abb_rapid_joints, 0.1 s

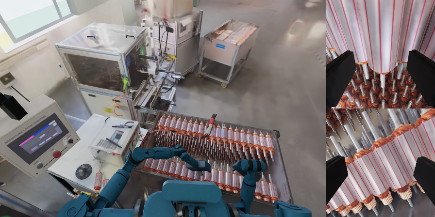R joints 122 -103 86 115 -15 -131 -141, 385 -415 72, 27 1 -96, -65 -74 -19, 72. L joints 11 110 32 -48 62 -29 -46, 425 -199 14, 9 -56 -82, 20 82 -54, 57. Camera -116 59 1202, 70 5 -71, 5 -100 -2
T_ROB_R: MoveAbsJ [122.2,-103.1,86.4,115.0,-15.0,-131.4,-140.6], vmax, fine, tool0;
T_ROB_R: g_MoveTo 72.0;
T_ROB_L: MoveAbsJ [11.0,109.9,32.3,-47.6,62.4,-28.8,-46.5], vmax, fine, tool0;
T_ROB_L: g_MoveTo 57.4;

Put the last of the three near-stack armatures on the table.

T_ROB_L: MoveAbsJ [12.3,110.8,32.4,-45.5,61.8,-29.4,-45.3], vmax, fine, tool0;
T_ROB_L: g_MoveTo 55.9;
